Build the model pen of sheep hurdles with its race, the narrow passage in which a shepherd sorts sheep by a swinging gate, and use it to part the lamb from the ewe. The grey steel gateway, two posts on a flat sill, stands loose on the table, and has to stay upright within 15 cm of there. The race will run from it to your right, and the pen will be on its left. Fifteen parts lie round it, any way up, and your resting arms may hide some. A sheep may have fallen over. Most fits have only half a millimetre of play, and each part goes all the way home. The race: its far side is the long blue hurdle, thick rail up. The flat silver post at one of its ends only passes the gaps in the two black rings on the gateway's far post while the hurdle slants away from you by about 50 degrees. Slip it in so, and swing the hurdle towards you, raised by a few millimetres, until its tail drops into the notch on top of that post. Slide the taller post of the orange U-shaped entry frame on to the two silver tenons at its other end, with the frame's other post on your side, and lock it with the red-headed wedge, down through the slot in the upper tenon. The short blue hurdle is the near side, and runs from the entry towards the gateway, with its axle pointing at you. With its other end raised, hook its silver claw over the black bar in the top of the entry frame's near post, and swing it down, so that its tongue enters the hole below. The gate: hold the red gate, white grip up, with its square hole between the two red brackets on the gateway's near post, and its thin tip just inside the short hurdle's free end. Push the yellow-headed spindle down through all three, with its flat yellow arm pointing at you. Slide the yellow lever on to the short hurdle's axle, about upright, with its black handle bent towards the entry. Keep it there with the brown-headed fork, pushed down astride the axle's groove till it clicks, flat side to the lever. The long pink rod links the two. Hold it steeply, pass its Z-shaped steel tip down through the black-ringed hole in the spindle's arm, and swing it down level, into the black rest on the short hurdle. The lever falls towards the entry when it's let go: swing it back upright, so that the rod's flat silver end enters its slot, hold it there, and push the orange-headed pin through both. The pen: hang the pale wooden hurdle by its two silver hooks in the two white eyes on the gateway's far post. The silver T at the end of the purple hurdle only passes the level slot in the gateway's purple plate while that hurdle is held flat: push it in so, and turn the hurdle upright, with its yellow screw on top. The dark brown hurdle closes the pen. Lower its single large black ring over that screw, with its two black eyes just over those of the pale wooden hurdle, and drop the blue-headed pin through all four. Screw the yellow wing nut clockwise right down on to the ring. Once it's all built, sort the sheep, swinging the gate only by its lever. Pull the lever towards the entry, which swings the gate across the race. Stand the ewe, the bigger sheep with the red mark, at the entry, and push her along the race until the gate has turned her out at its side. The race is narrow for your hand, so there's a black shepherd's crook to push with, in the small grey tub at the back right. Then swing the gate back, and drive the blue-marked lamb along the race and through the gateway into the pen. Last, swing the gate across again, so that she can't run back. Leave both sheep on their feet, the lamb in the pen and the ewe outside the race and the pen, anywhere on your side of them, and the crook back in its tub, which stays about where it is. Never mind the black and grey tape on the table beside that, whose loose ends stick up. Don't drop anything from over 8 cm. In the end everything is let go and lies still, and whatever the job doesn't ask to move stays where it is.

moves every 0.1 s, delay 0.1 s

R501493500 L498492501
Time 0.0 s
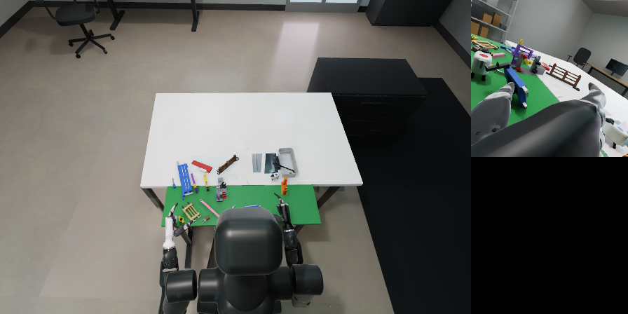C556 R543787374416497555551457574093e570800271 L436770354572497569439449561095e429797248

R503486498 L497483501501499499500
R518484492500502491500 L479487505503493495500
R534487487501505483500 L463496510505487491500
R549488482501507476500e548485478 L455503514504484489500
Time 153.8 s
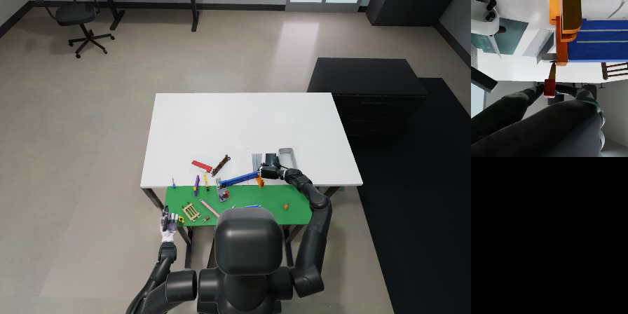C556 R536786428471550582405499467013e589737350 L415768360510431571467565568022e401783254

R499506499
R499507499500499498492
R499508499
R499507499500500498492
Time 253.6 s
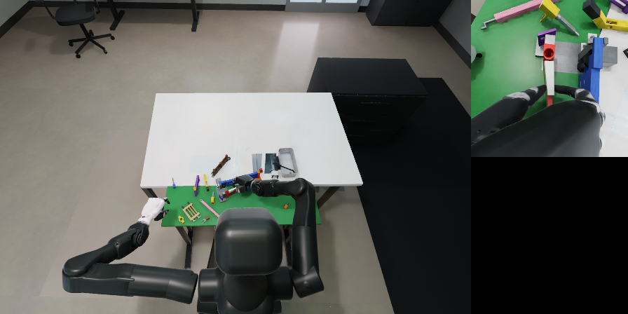C556 R497796398452586484460495592009e565717359 L416768361535587534512460591026e373706281

L512507504506513508500
L514508504508516510500
L518510505509518511500
L519511506510519512500
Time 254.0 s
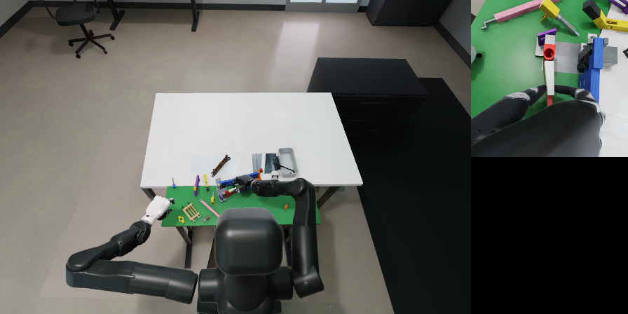C556 R497796398452586484460495592009e565717359 L421771362530588536535455582026e373709285

L520512507511519512500
L520512507512518512500
L521512507513518512500
L522512507514518512500
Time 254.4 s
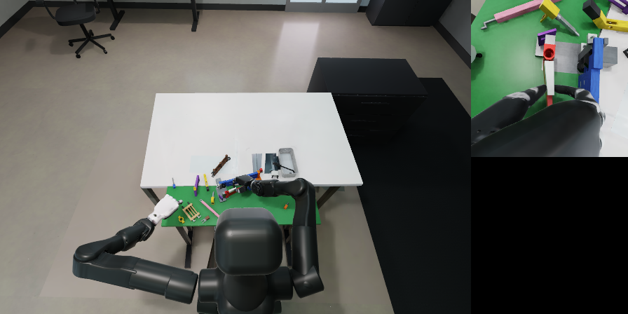C556 R497796398452586484460495591009e565717359 L428774365524587544563452561026e374713292

L523513507515516512500
L524513507516516512500e504523517
L525514506517515512500e504526515
L523516506517512511500
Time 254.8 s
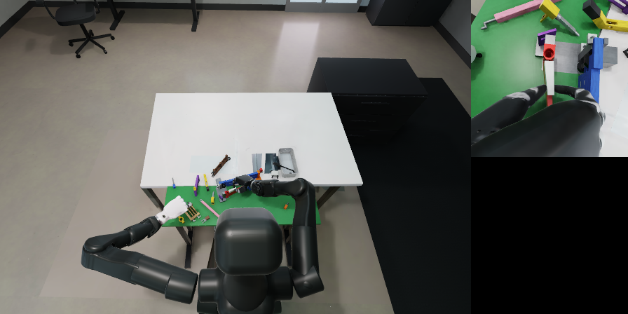C556 R497796398452586484460495591009e565717359 L437778367521578559583454532026e375719299

L524518506518510511500
L526515507520510511500
L527516506519508511500e507538508
L527517505518506510500e506547499
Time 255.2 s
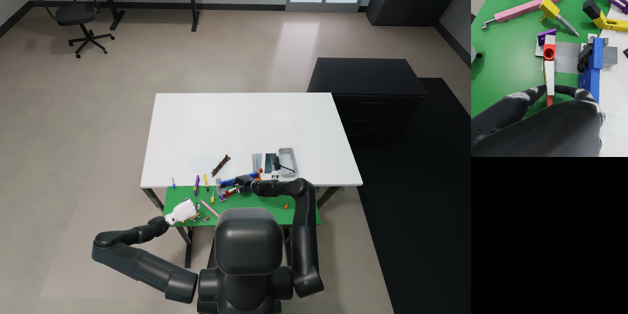C556 R497796398452586484460495591009e565717359 L446782371518562576594465506026e378728305

L524517504518502508500
L523520502516500508500
L523519502516499508500
L524518503516499509500
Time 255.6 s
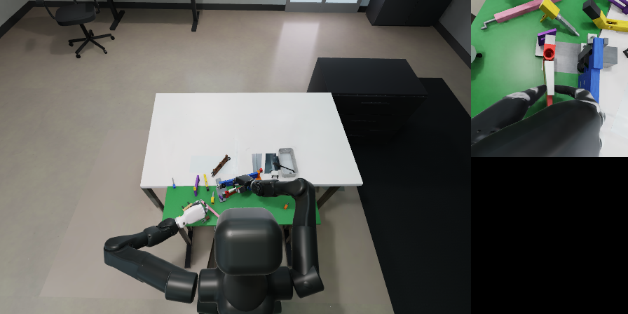C556 R497796398452586484460495591009e565717359 L455787373513541590598482494026e381745305

L523517503515497508500
L523513503515496507500e519543494
L520511503512496506500e518540491
L517514501508496505500
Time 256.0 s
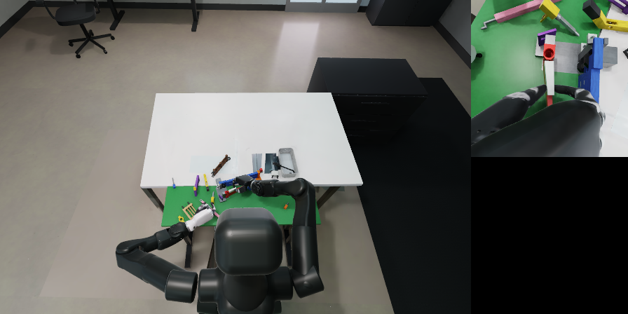C556 R497796398452586484460495591009e565717359 L463791375506519598600497495026e387759304

L510512505504497502500
L506509511
L501503510e508514494
L500500505e505511492
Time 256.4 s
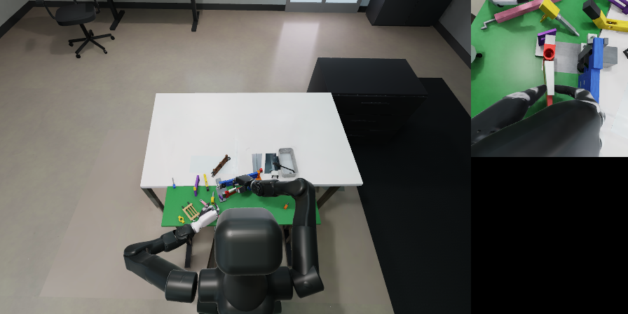C556 R497796398452586484460495591009e565717359 L466796377502515599600501498026e391767304

hold
L501503498
hold
hold
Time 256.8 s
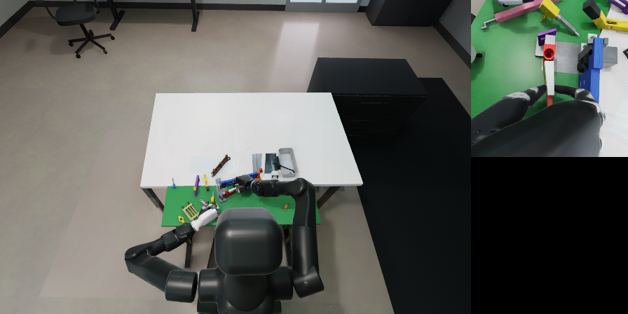C556 R497796398452586484460495591009e565717359 L465795378501514599600500499026e392769302

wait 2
L500502503
L500504505501500499500
L500503505e507512493
L501503506e508515490
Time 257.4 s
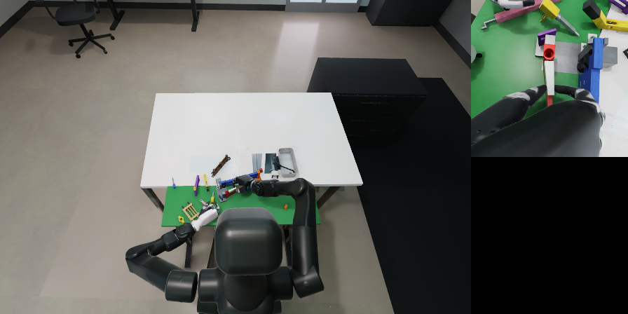C556 R497796398452586484460495591009e565717359 L466796379502514599600500498026e393770302

L500505505
L500507504
L500505505
L500504506500500500500e509514492
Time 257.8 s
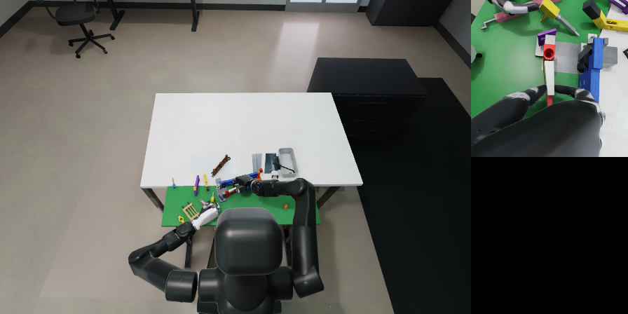C556 R497796398452586484460495591009e565717359 L466798381502514599600500498026e396774300

L500502506e510516490
L499505505
L500507504
L500505504
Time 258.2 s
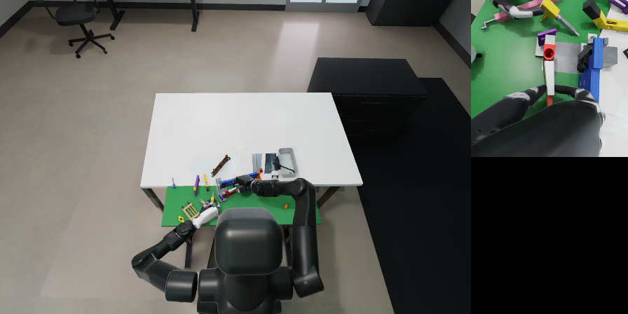C556 R497796398452586484460495591009e565717359 L466800383503514599600500497026e398778298

L500501503501500500474e506508496
L500499502501500500474e505507495
L499500501500500499492
L500501500499500500492
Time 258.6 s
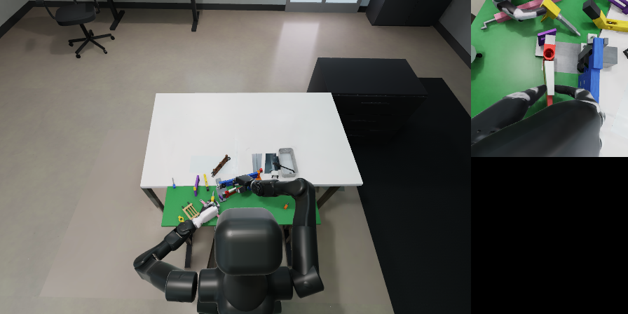C556 R497796398452586484460495591009e565717359 L467800383503513599600500497014e400780297

L499499501500499500492
hold
hold
hold
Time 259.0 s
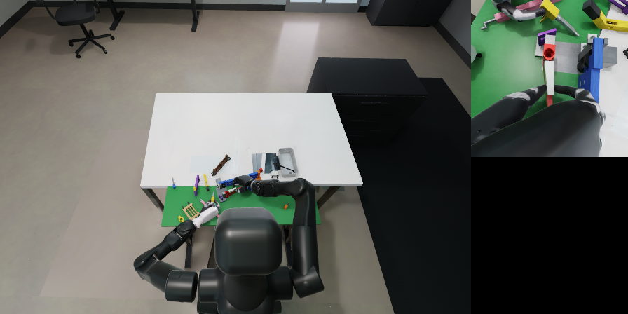C556 R497796398452586484460495591009e565717359 L466800383503513599600500497014e400779297

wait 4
L499490501
L499480501
L503476503494499499492
L506476506489498498492e496490512
L513472507484498498492e499487523
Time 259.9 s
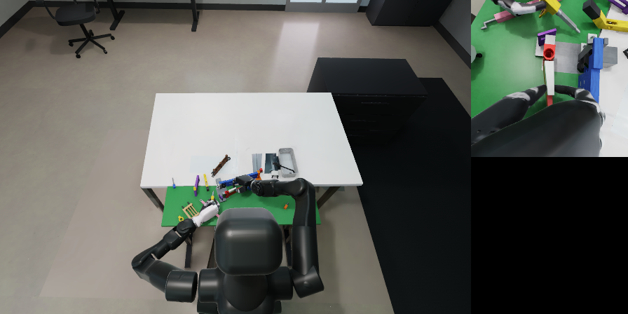C556 R497796398452586484460495591009e565717359 L466797383501519598600500499014e398778298

L517470509480497498492
L519468510482498499492
L518466511484498498492
L518470510484498498492e505467545
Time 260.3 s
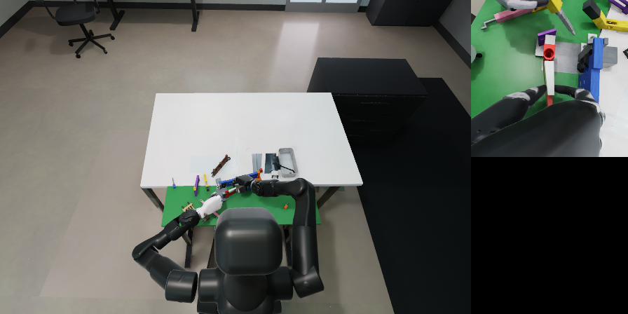C556 R497796398452586484460495591009e565717359 L470790386496547588600498506014e399773307

L518472511484498499492e505461546
L515470513484498501492
L515467514484497499492
L517468514483497499492
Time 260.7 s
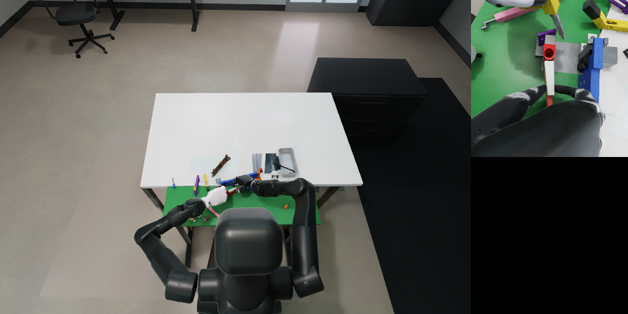C556 R497796398452586484460495591009e565717359 L477782388494573568599497513014e402760324

L519469513483497499492e516452540
L519469514483496499492e515447537
L516467515484496499492
L516472512488498498492
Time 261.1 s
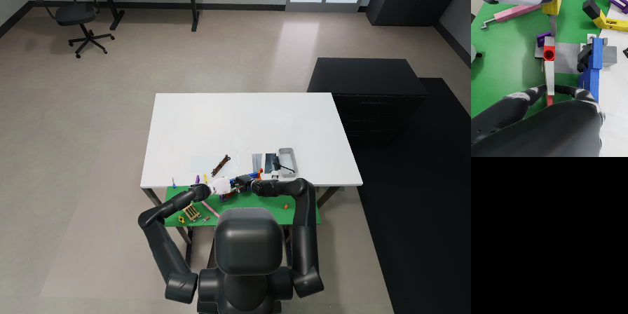C556 R497796398452586484460495592009e565717359 L481776391491590542598501520014e408747337

L516482509491500498492
L509499505495500500492e506478509
L503511504e499484504
L499508501
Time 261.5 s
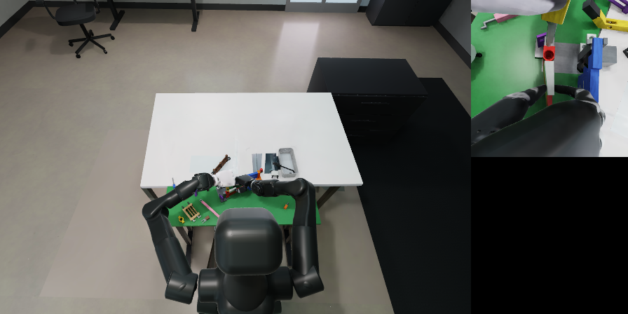C556 R497796398452586484460495592009e565717359 L487772394493595532598500521014e413739343

L498501501
L499498502
L500498502
hold
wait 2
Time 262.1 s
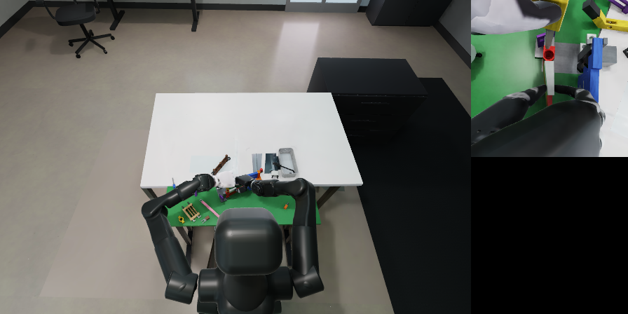C556 R497796398452586484460495592009e565717359 L487773394493595532598501521014e412737343

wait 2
L500501500502500497492
L501502500504500494492
L499504498502500496492
L499504497e495497497
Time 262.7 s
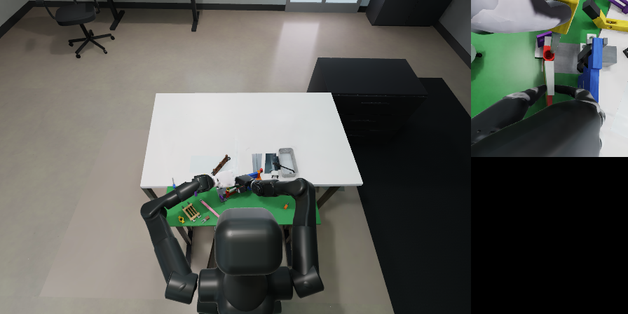C556 R497796398452586484460495592009e565717359 L487773395496593536598496521014e411738342

Le497494500
hold
hold
L501500498
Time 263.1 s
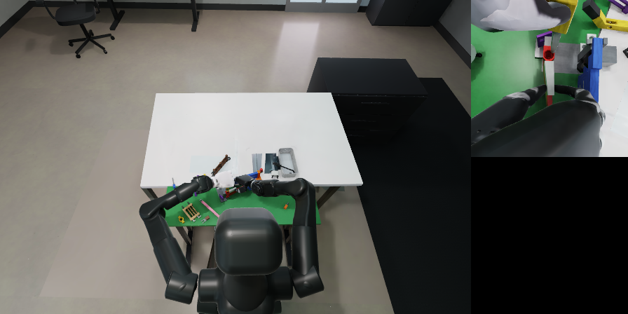C556 R497796398452586484460495592009e565717359 L486773395496593536598495521014e410737341

hold
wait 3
L500502499
L500504499
L500503500
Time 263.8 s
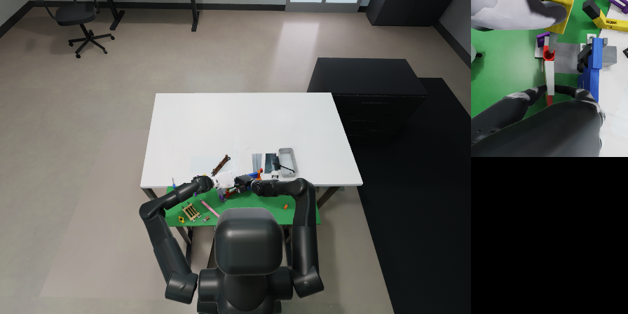C556 R497796398452586484460495592009e565717359 L487773394497593536598495521014e410737341

L500502500e499493501
Le499493501
hold
L499498501
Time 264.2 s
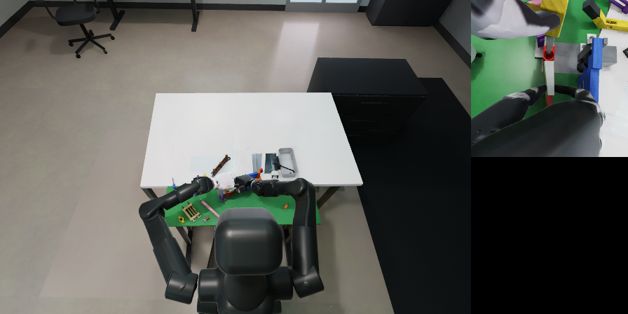C556 R497796398452586484460495592009e565717359 L486775394497594535598495521014e410736341

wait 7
L500502501
L500503502500499500492
L500504501
L500505500e499491502
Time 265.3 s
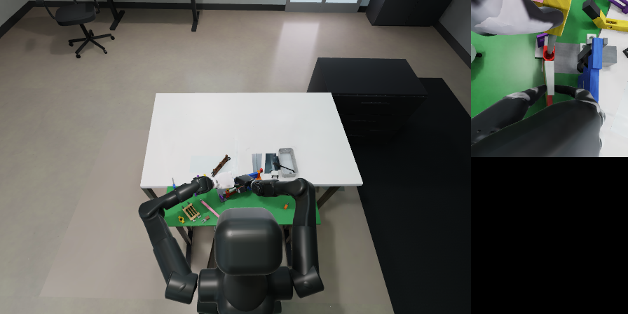C556 R497796398452586484460495592009e565717359 L486774394497593536598495521014e409736342

L500505500e499488502
L499503500
L500499501
hold
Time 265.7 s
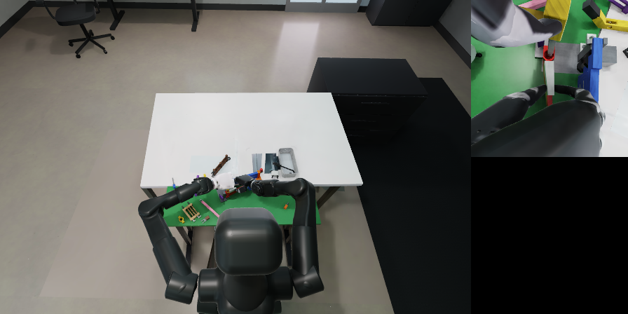C556 R497796398452586484460495592009e565717359 L486776394497593536598495522014e409734342

hold
hold
L500502499
L499503499499501500492
L499503499
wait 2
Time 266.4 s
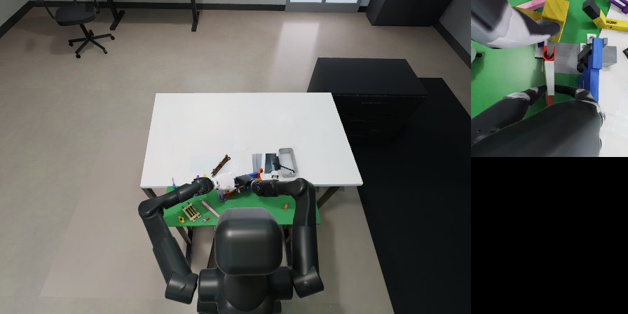C556 R497796398452586484460495592009e565717359 L487776394497593536598495521014e409734342

hold
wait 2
L500501500
L500502501500499499492
L500503501
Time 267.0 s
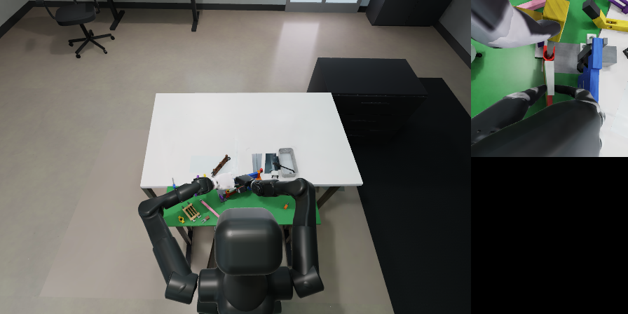C556 R497796398452586484460495592009e565717359 L487776394497593535598495521014e409734342

L500504500e500491502
L500503501e501488502
L499502501
L500500501
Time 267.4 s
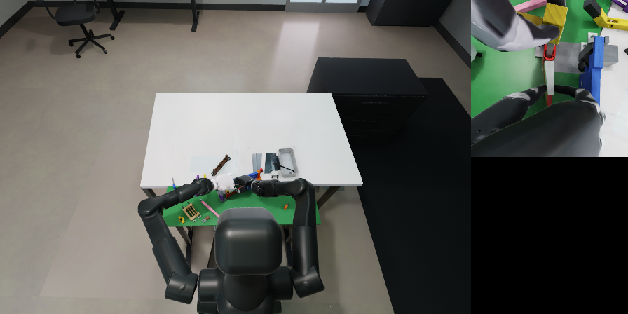C556 R497796398452586484460495592009e565717359 L487778394498594535597494522014e409732342

L500502500
L500503500
L500503500e501493502
L500503501e502492502
hold
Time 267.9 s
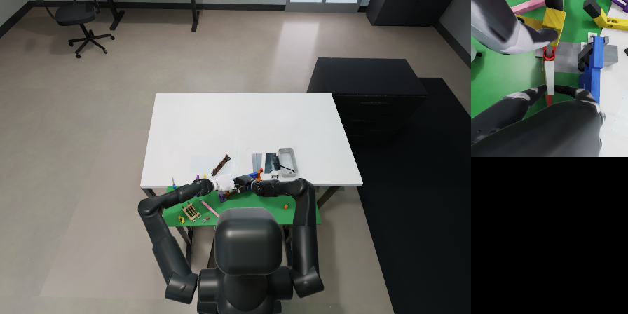C556 R497796398452586484460495592009e565717359 L487780394498594535598494521014e409731342

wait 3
L501501500
L501503500
L500504500
L500504500
L500504501
L500505501e502495502
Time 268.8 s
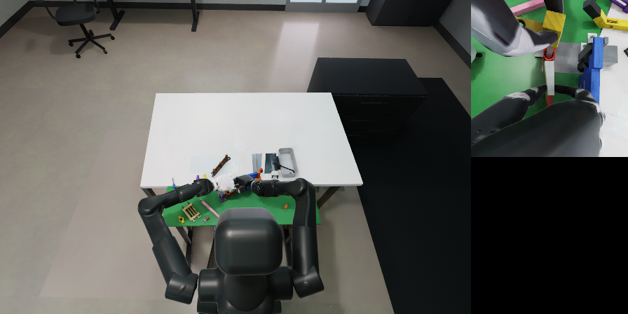C556 R497796398452586484460495592009e565717359 L487780394498594535598494521014e410730343

L500505500e502495502
L500504500
L501502501
L500504500
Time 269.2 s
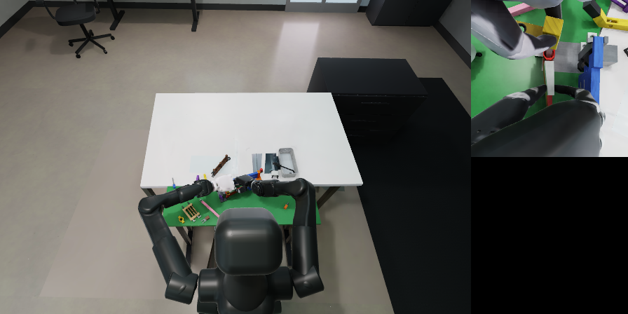C556 R497796398452586484460495592009e565717359 L486782394498594535598494521014e410729343

L500504500
L500504500
L500503501
L500503501e502497502
L500502501e502497502
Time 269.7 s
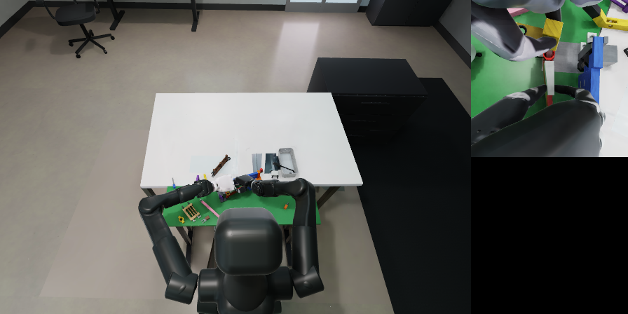C556 R497796398452586484460495592009e565717359 L486783394498594535597494521014e410729343

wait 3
L501502500
L500503501
L500505500
L500506500
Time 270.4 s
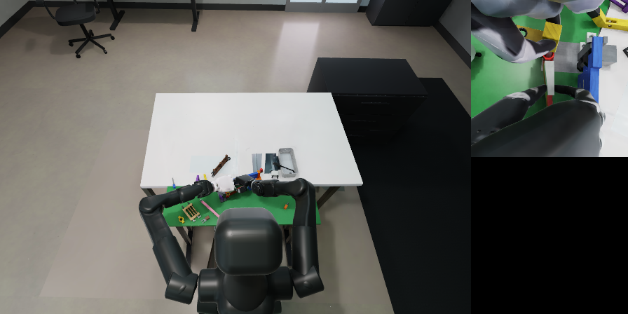C556 R497796398452586484460495592009e565717359 L487783394498594535597494521014e410729343

L500506500
L500507500
L500507500
L499508500e502499502
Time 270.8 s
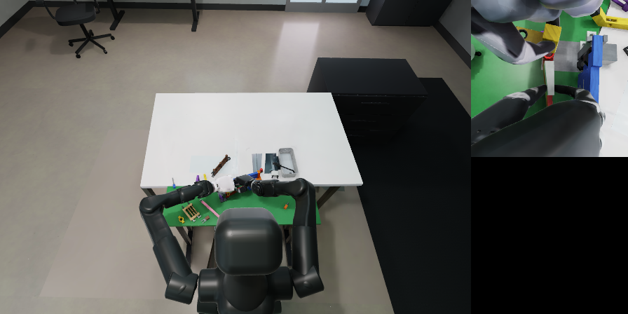C556 R498796399452587485461495592009e565717359 L487784394498594535598494521014e411730343

L499508500
L499509499
L499507499
L499506499
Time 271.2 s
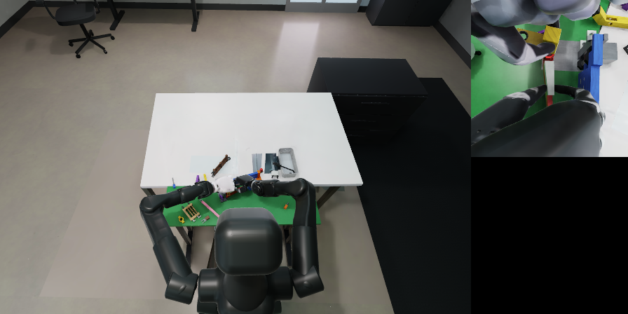C556 R498796399452587485461495592009e565718359 L487785394499593536598493521014e411729343

L499506499
L499506499
L499506499
L499505499
L499505499
L499505499
L500502499
L500499499
L500498500
hold
L500500499
L499502498
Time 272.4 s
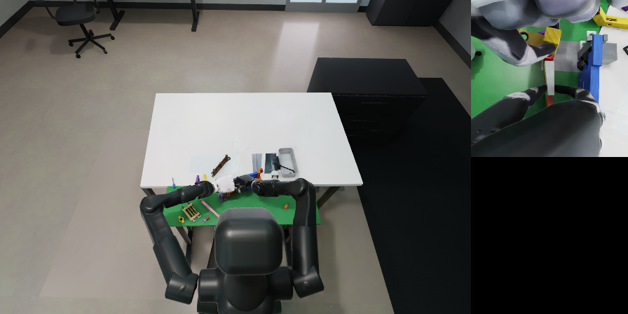C556 R498796399452586485461495592009e565718359 L487785394498594535597494521014e411729344

L498504497500500502492
L498505497
L499504497
L501505497
L501505498
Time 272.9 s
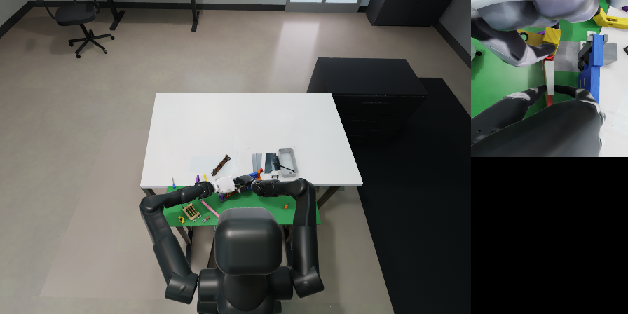C556 R498796398452586484461495592009e565718359 L487785394498593536597494522014e411729344

L501506499
L501506499
L500506500
L500506499
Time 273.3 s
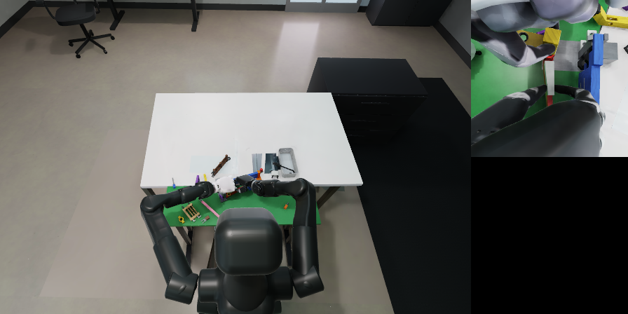C556 R498796399452587484461495592009e565718359 L487786394498593536597494522014e411729344

L500507498
L499508498
L499509497
L499508497
L499508497
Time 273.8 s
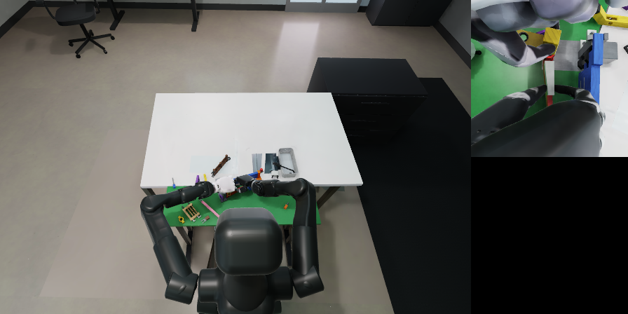C556 R498796399452587485461495592009e565718359 L487786394498593536597494521014e411729344

L499508497
L499508497
L499508498
L499508497
L499508497
L499508497
L499505498
L500503499499499500492
L500503499
L500502499
L499501500
L499500500
L500499500499499500492
L499500500
L499502498
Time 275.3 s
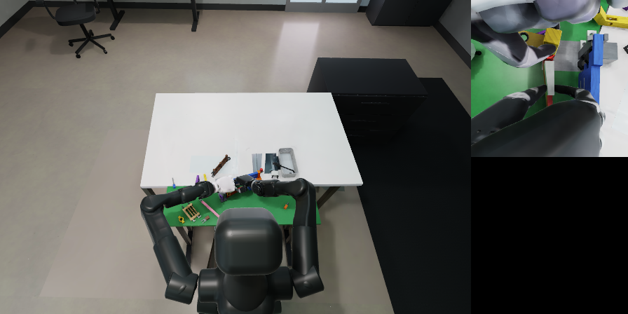C556 R498796399452587485461495592009e565718359 L487786394497593536597494522014e411729344

L499503498
L498505497
L500505497
L501505496
